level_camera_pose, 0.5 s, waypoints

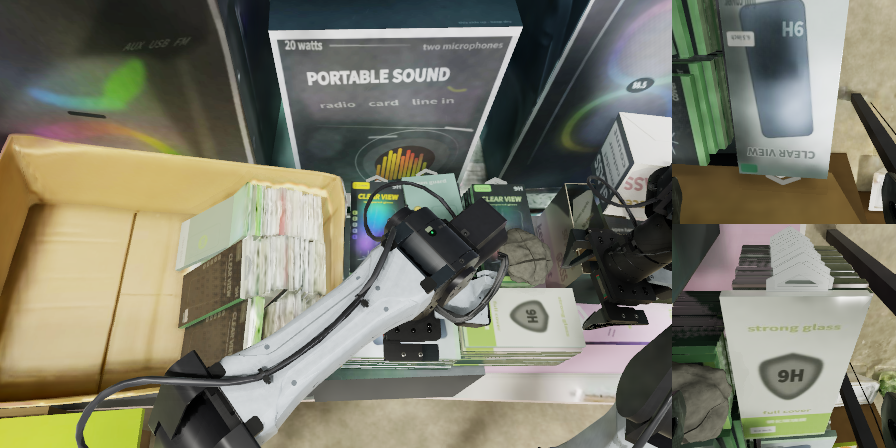R 368 686 246, -23 97 -10, 5 -10 -99, 98. L 92 644 203, 0 99 10, 0 10 -99, 98. Camera 1537, 0 88 47, 100 0 0
R592672311477597490505490401098 L523661301500599510500510401098

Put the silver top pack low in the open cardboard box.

R592682310475596488500488401098 L525679300498599510498510401098
